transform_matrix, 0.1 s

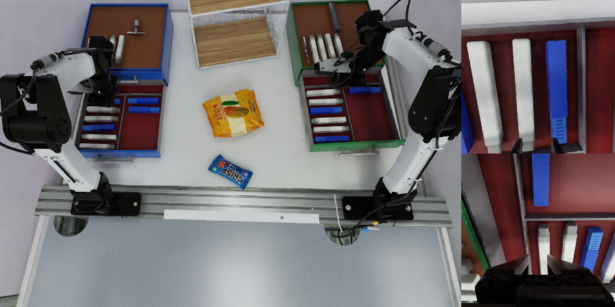R 385 -298 104, 5 28 -96, -100 -2 -6, 23. L 331 444 68, 9 27 -96, 99 -7 7, 22. Camera -162 28 898, 35 1 -94, 1 -100 0
right matrix: 0.040 -0.998 0.054 0.385 -0.959 -0.023 0.282 -0.298 -0.280 -0.064 -0.958 0.104; gripper: 0.023
left matrix: 0.051 0.994 0.092 0.331 0.959 -0.074 0.273 0.444 0.278 0.074 -0.958 0.068; gripper: 0.022

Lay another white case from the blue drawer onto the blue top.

right matrix: 0.099 -0.995 0.014 0.377 -0.947 -0.090 0.309 -0.294 -0.306 -0.044 -0.951 0.091; gripper: 0.022
left matrix: 0.010 0.999 0.052 0.323 0.953 -0.026 0.303 0.451 0.303 0.046 -0.952 0.053
